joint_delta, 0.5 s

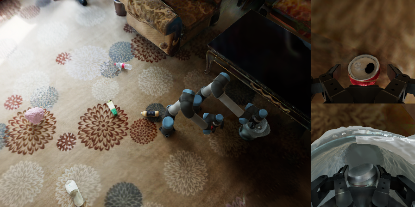R joints -350 -72 90 -107 -90 -202, -574 -438 211, 0 0 -100, 53 -85 0, 52. L joints 36 -71 120 -139 -90 3, -319 -191 27, 0 1 -100, -55 84 0, 85. Camera -600 867 2345, 36 -29 -89, -64 -77 0

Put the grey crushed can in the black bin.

R499501500499500500516 L500500500500500500460
